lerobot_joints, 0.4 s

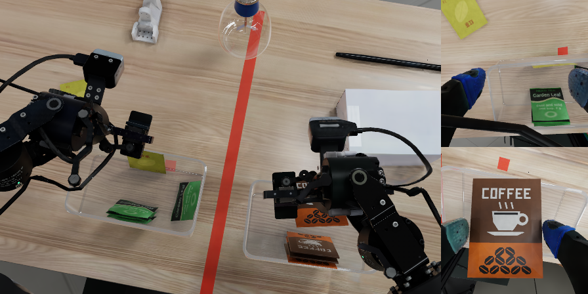R joints 22 39 -41 105 40 -29 -87, 247 -138 136, 13 3 -99, 21 -98 -1, 72. L joints -37 -53 59 101 -64 36 59, 301 179 144, 34 -3 -94, -10 -100 0, 78. Camera 53 -32 911, 30 6 -95, 18 -98 0
{"right_j1.pos": 21.9, "right_j2.pos": 38.8, "right_j3.pos": -41.1, "right_j4.pos": 105.3, "right_j5.pos": 39.7, "right_j6.pos": -29.3, "right_j7.pos": -87.2, "right_grip.pos": 76, "left_j1.pos": -37.3, "left_j2.pos": -52.6, "left_j3.pos": 59.1, "left_j4.pos": 101.3, "left_j5.pos": -63.7, "left_j6.pos": 36.1, "left_j7.pos": 59.1, "left_grip.pos": 83}

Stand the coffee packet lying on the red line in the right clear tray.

{"right_j1.pos": 20.7, "right_j2.pos": 41.2, "right_j3.pos": -40.3, "right_j4.pos": 106.3, "right_j5.pos": 41.9, "right_j6.pos": -27.7, "right_j7.pos": -88.8, "right_grip.pos": 70, "left_j1.pos": -37.3, "left_j2.pos": -52.6, "left_j3.pos": 59.1, "left_j4.pos": 101.3, "left_j5.pos": -63.7, "left_j6.pos": 36.1, "left_j7.pos": 59.1, "left_grip.pos": 83}
